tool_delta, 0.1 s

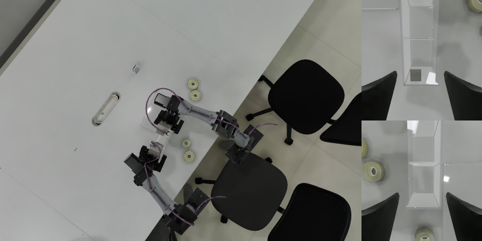R -63 1375 102, -28 73 -62, -90 2 43, 81. L -141 1374 -59, 25 82 51, 91 -1 -42, 80. Camera 1466, 0 100 10, 100 0 0

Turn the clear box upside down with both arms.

R500500500500500500458 L500500500500500500458
